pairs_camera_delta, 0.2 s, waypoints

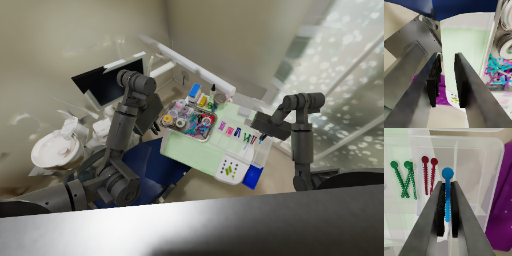R 363 50 860, 4 47 88, 89 39 -25, 6. L -165 14 779, 17 58 79, 43 -77 47, 14. Base. Head -5 58. Camera 825, -1 -53 -85

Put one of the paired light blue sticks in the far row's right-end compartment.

R: position x=+30 y=+7 z=-3 rotation rx=-0.4 ry=+0.7 rz=+1.2 grip=-2 | L: position x=+0 y=+0 z=+0 rotation rx=+0.0 ry=+0.0 rz=+0.0 grip=-1 | base forward=+0 left=+0 turn_left=-0.1 | head pan=+0.1 tilt=-0.1
